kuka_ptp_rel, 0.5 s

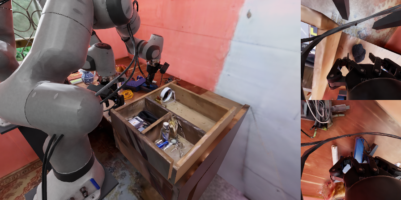R joints 30 43 -11 -93 22 133 -106, 635 -49 29, -6 13 -99, -92 -39 1, 45. L joints -16 20 -33 -139 23 153 -83, 304 -79 33, 0 0 -100, -27 96 0, 77. Camera -49 -660 538, 62 54 -57, 66 -75 1

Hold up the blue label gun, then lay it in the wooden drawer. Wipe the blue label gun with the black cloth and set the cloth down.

R: PTP_REL {A1 -0.33, A2 1.14, A3 0.40, A4 0.45, A5 0.05, A6 0.57, A7 -0.48}
R: GRIP(4.8)
L: PTP_REL {A1 -1.29, A2 1.63, A3 1.61, A4 0.38, A5 1.74, A6 1.03, A7 -1.26}
L: GRIP(37.6)
